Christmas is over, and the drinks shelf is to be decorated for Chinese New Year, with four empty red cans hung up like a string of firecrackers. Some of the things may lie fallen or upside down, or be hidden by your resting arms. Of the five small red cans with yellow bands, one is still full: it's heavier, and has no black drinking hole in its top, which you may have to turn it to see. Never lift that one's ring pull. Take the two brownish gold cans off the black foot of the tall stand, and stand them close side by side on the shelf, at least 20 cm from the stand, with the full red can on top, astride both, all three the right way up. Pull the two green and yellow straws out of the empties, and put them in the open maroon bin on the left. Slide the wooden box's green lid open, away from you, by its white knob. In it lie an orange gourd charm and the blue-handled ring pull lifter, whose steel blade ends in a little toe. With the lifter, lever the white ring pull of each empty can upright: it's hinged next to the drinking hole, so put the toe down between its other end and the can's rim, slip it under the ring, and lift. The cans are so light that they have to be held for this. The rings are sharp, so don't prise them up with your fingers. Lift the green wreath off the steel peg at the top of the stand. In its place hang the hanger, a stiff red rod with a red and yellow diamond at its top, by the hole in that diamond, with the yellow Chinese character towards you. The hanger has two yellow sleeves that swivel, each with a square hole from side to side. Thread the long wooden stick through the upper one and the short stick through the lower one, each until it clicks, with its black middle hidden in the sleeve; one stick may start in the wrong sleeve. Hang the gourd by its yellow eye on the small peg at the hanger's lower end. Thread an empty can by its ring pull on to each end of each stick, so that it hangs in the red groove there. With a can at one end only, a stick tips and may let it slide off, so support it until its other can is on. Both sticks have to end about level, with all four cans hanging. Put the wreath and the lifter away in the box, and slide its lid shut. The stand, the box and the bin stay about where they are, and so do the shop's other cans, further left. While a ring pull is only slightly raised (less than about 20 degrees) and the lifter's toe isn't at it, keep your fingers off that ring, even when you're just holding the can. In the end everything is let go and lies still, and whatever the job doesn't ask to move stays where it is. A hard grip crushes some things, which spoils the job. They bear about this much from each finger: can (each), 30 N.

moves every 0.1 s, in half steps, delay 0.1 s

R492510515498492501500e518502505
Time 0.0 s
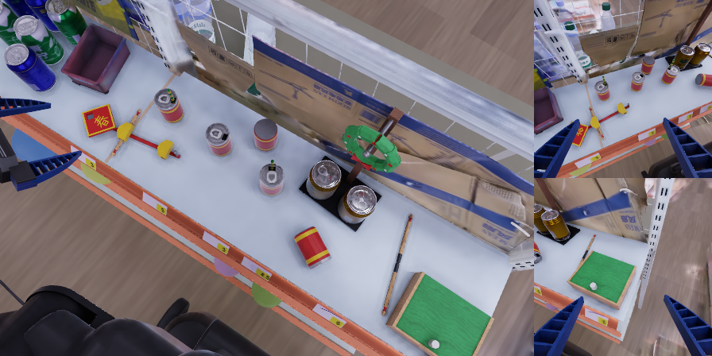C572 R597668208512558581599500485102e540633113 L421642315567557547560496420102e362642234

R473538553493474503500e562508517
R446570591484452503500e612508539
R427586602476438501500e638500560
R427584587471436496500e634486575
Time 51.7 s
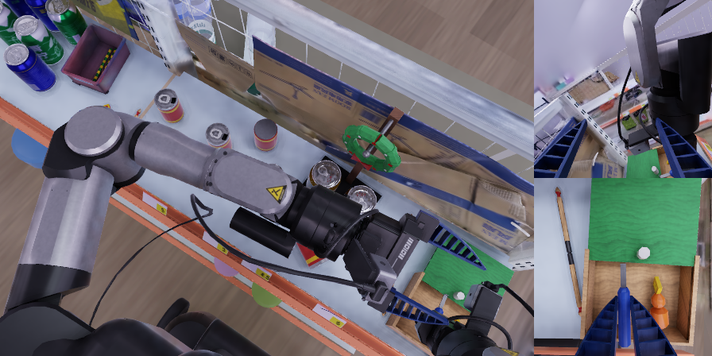C572 R583697241517594530587500450015e556568199 L566631252587495451460551424084e442637305

L495504504
L494502505
L494504505
L497502504
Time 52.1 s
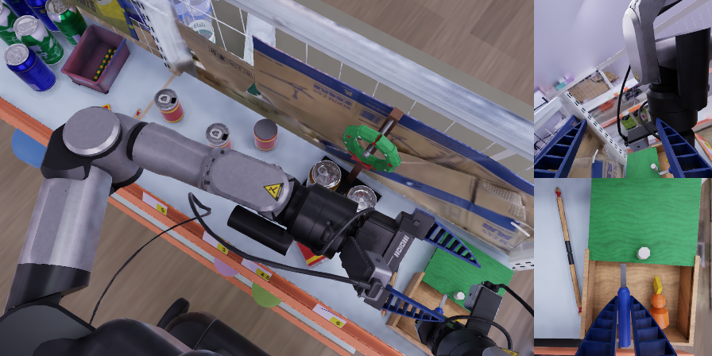C572 R583697241517594530587500450015e556568199 L565632253587495451460551424084e441638305

hold
hold
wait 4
L498502501e498500501
L494508501502504504500e496496502
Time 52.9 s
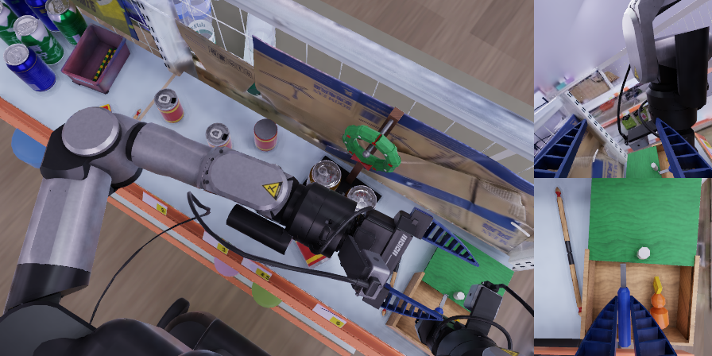C572 R583697241517594530587500450015e556568199 L565632253587495451460552425084e440638305

L488516499501508511500e495488503
L488522503505510515500e495482503
L490524507507508514500e496484502
L495518509504504509500e496488502
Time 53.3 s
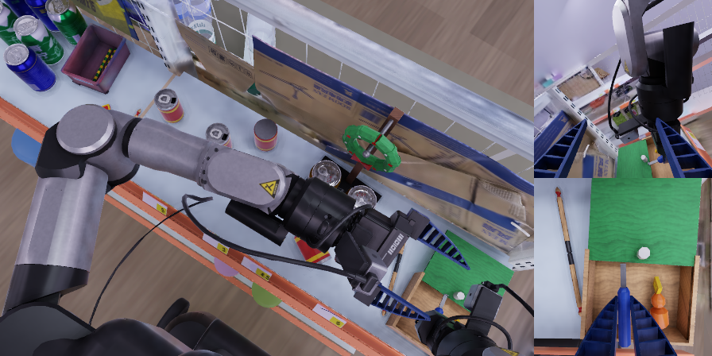C572 R583697241517594530587500450015e556568199 L563636253584504445451549428084e440636306

L497508504e498494501
hold
hold
hold
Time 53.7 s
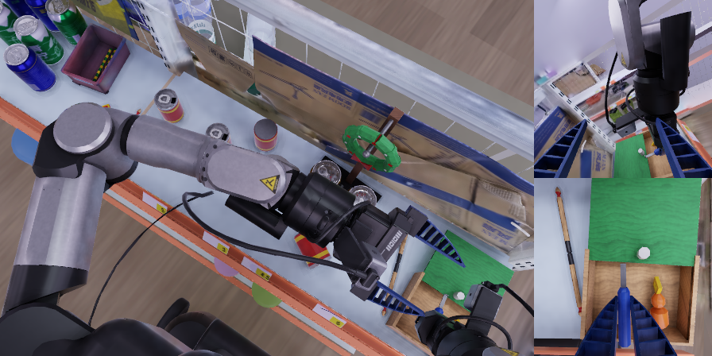C572 R583697241517594530587500450015e556568199 L562637253583506445449548429084e439634306

hold
L497504495501502502500e500494500
L490516478505508506500e503490501
L478536459511516514500e507484501
L467556445518522523500e511480499
L455578444521526530500e514474497
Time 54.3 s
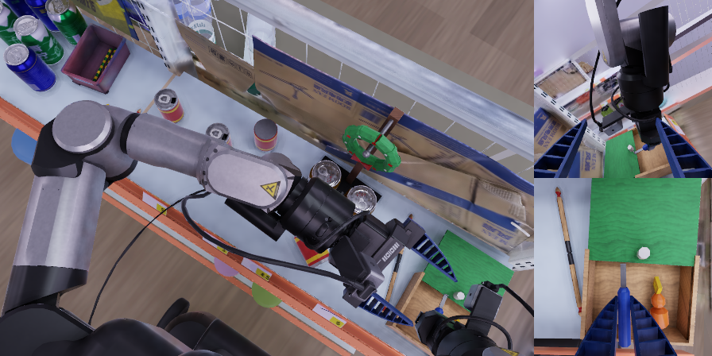C572 R583697241517594530587500450015e556568199 L558645247576518438438547438084e441632306

L445598451527526538500e518470496
L438616472535520545500e518466496
L433622499541514547500e518464496
L432624529546506549500e517462494
